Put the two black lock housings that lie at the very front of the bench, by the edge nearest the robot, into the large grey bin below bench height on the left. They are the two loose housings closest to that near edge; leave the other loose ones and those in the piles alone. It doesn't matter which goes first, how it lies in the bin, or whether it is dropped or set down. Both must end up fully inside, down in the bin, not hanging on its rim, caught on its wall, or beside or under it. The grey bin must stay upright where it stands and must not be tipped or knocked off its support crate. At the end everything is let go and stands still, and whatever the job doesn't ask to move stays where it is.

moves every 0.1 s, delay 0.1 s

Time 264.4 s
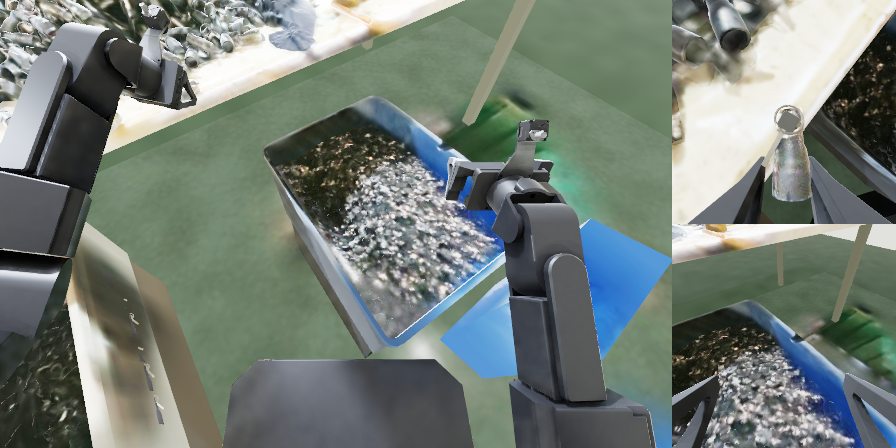C560 R561599337497538593600503502099e574609221 L429595372515583554596500473028e402574272

L504500500500501499477
L505500500500501499477
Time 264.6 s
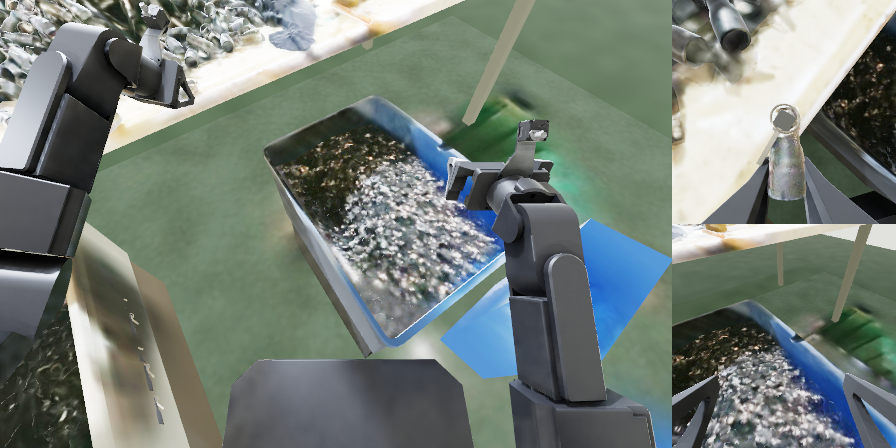C560 R561599337497538593600503502099e574609221 L429595372515583554596500473024e402574272

L504500501501500500477
L502494499
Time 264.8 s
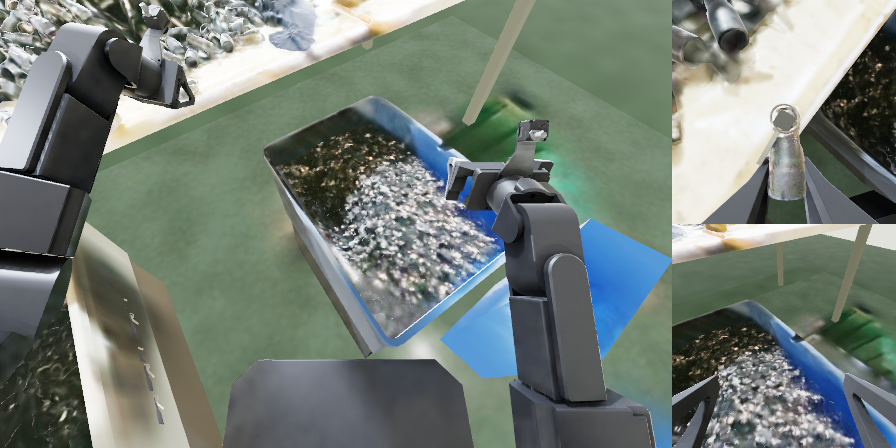C560 R561599337497538593600503502099e574609221 L429595372516582554596500472024e402574272

L502488497502500499490
L501477494504501499490
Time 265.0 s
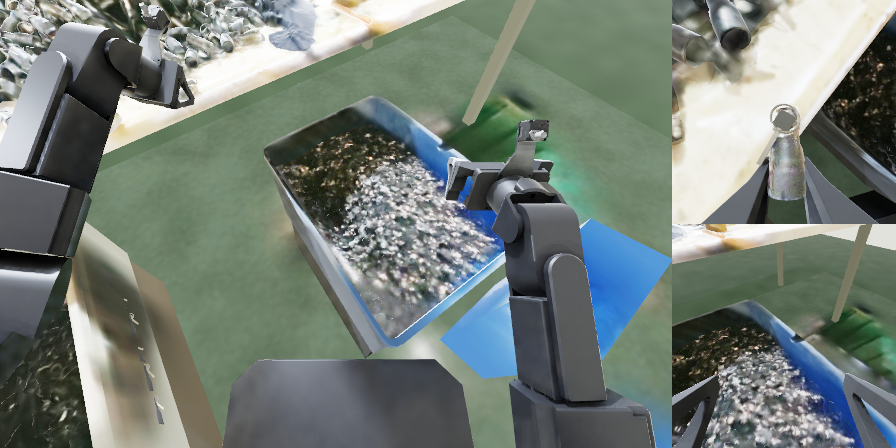C560 R561599337497538593600503502099e574609221 L429595372515583554596500473024e402574272

L501468492505501499490
L497463492506500499490e484489494
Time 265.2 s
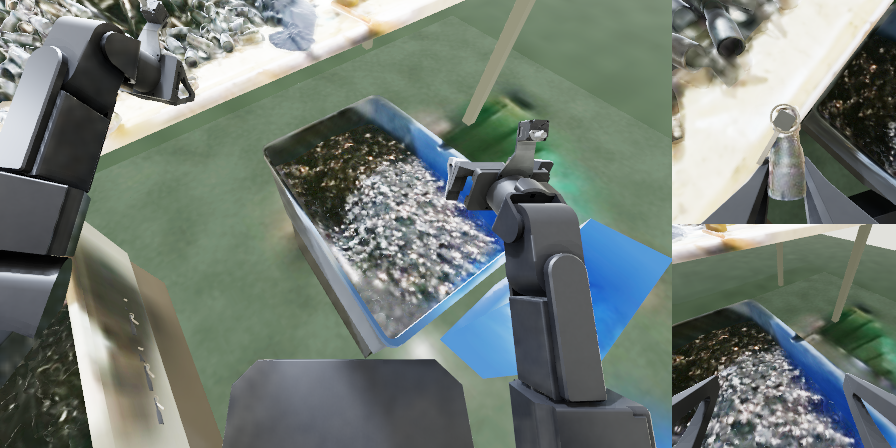C560 R561599337497538593600503502099e574609221 L431591371517582555596500472024e402574272

L494463492506500499490e481486493
L494476494504501502490
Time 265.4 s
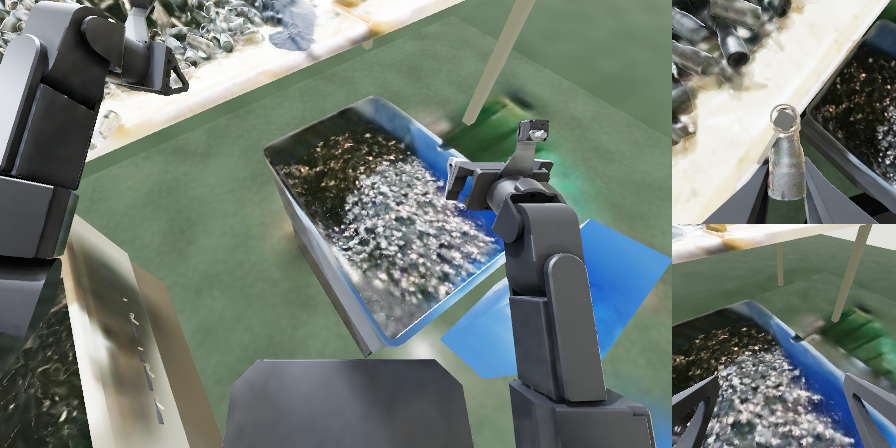C560 R561599337497538593600503502099e574609221 L430585370518580557596498473024e400573271

L501486498503501501490
L503495499
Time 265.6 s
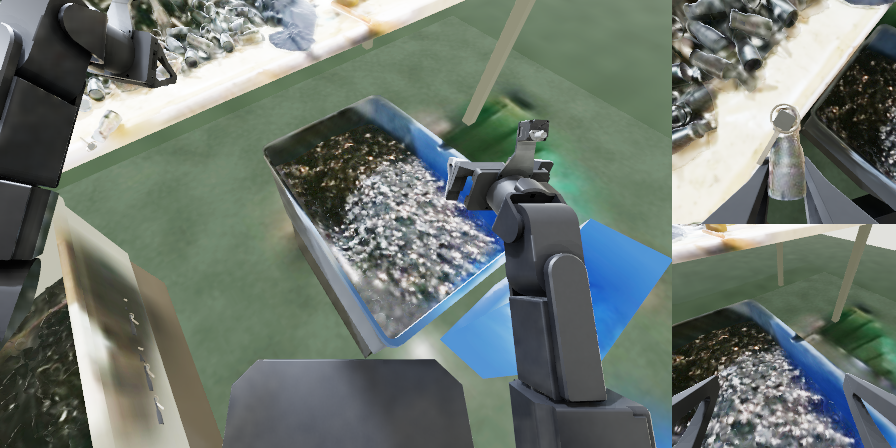C560 R561599337497538593600503502099e574609221 L428581369517579559596500473024e397571270

L504497499
L504497499
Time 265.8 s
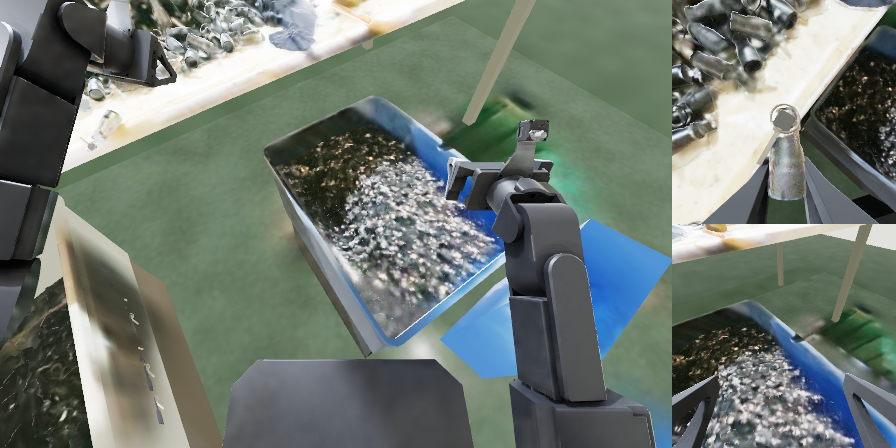C560 R561599337497538593600503502099e574609221 L428581369517579559596500473024e397571270

L504497499
L502498499
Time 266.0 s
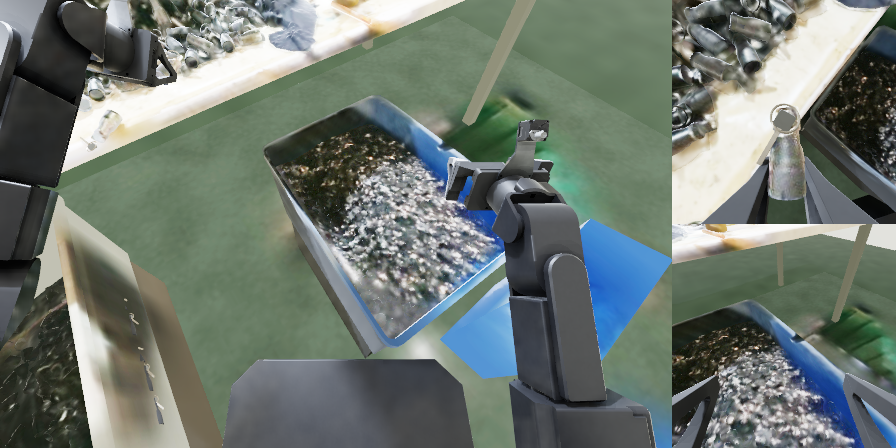C560 R561599337497538593600503502099e574609221 L429580369517578560596500473024e397571270

hold
hold
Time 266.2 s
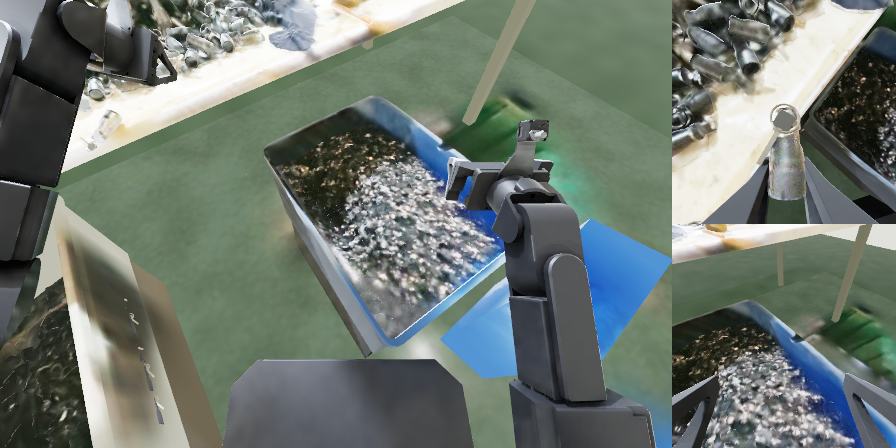C560 R561599337497538593600503502099e574609221 L429580369517578560596500472024e397571270

hold
L494502489501497500490
L487503478501494500490
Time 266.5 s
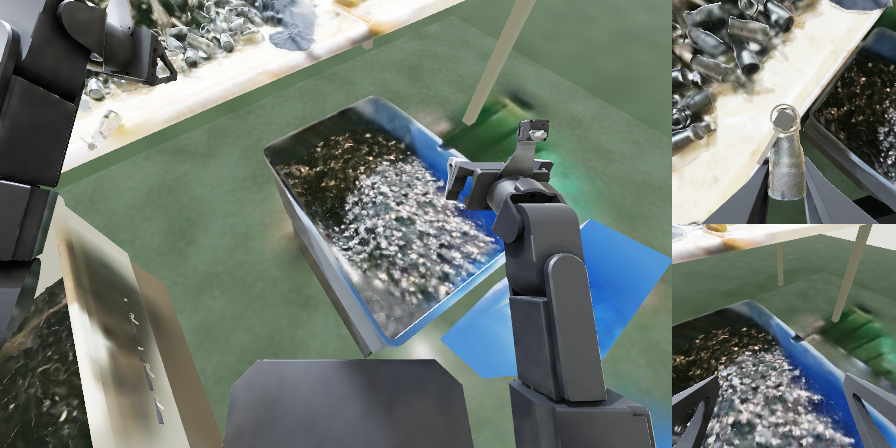C560 R561599337497538593600503502099e574609221 L429580369517578560596500473024e397571269

L475506458502490501490
L462504447503486501490e470503444
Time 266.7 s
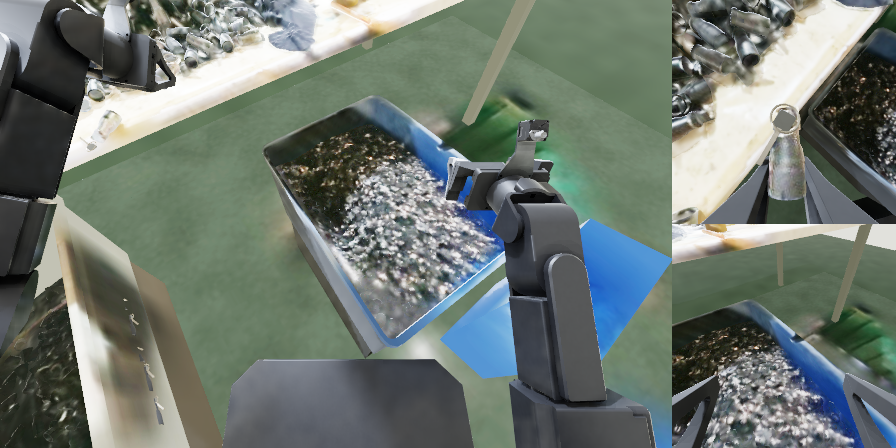C560 R561599337497538593600503502099e574609221 L427581364515578561597499478024e395573264

L461501442504486501490e468497437
L462499442504487502490
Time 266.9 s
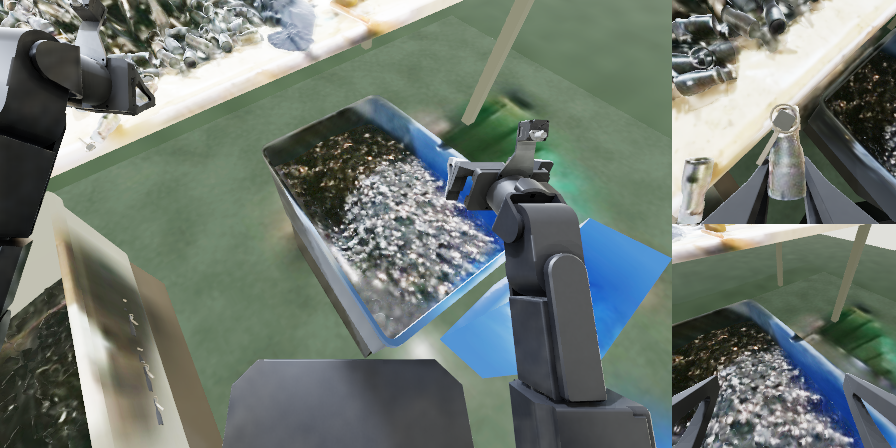C560 R561599337497538593600503502099e574609221 L420583353508577563599499489024e390574254

L466499444505487501490
L466502444504487501490
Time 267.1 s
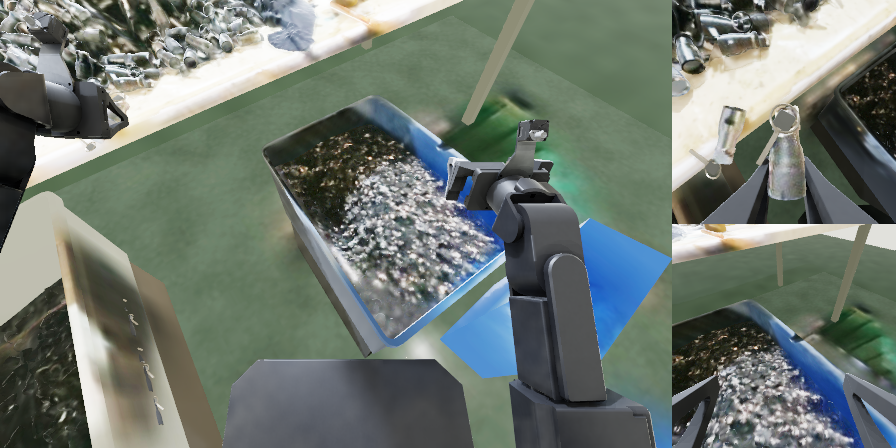C560 R561599337497538593600503502099e574609221 L414583345503576565600499496024e386573245

L463504445503486501490
L461506446502486502490e491489438
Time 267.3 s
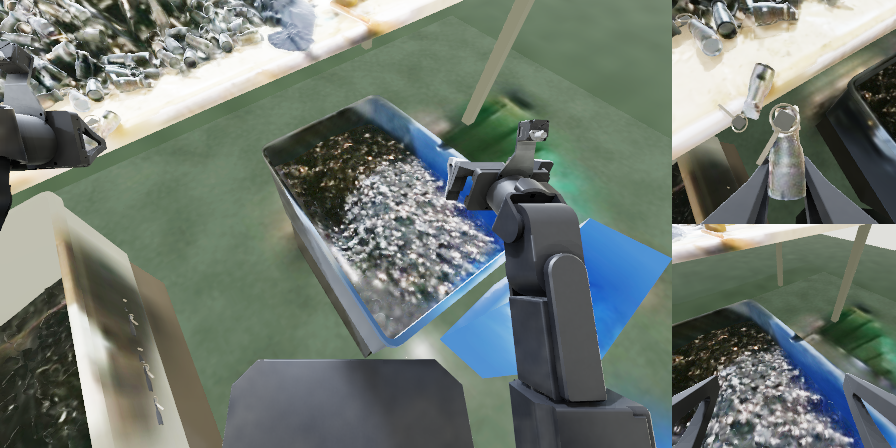C560 R561599337497538593600503502099e574609221 L406585331495574567600499509024e384574229

L460510448501486501490e496489438
L459513449500487501490
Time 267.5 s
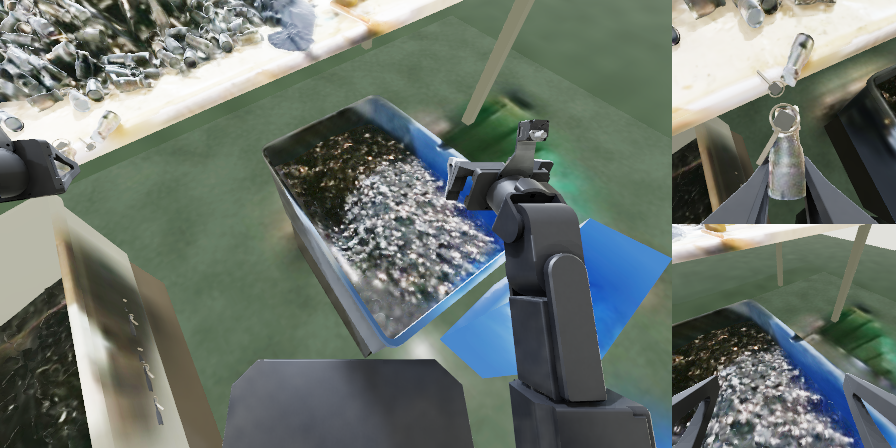C560 R561599337497538593600503502099e574609221 L399588321488573567598499519024e383572217

L457516452501487500490
L458522452500487499490
